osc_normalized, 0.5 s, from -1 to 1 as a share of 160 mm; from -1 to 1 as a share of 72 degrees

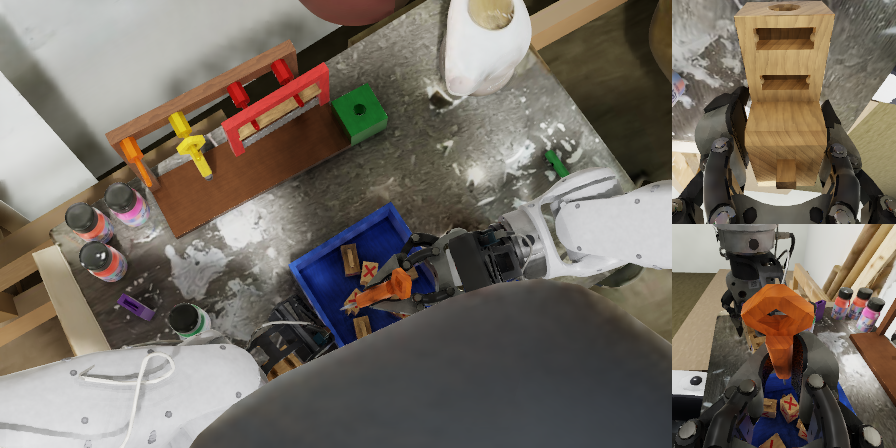R 267 -71 163, 7 100 -1, 100 -7 5, 15. L 221 99 45, -1 0 -100, -94 -33 1, 52. Camera 181 7 1022, 19 -8 -98, -38 -92 0

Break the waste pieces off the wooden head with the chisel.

[0.000, 0.000, 0.000, 0.000, 0.000, 0.000, 1.00, -0.001, 0.001, -0.018, 0.001, 0.002, -0.001, 0.71]
